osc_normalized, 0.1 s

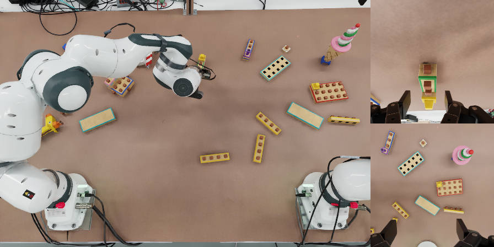R 504 -550 488, -8 0 -100, 4 -100 0, 90. L 561 -28 67, 69 -19 -70, 26 97 0, 56. Camera -89 23 1038, 35 1 -94, 0 -100 -1

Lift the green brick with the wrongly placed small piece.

[0.000, 0.000, 0.000, 0.000, 0.000, 0.000, -1.00, 0.031, -0.008, -0.033, 0.000, 0.000, 0.000, -0.24]
